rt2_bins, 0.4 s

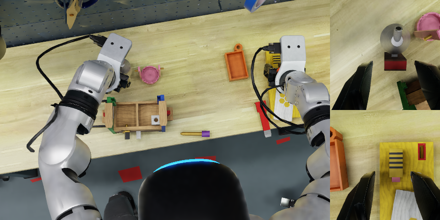R 340 -251 32, 52 -1 -86, -7 -100 -4, 42. L 350 116 64, 23 -14 -96, -51 -86 0, 51. Camera 103 32 1029, 17 -2 -99, -11 -99 0

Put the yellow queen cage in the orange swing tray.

0 130 128 125 127 128 128 141 128 127 125 128 128 128 113
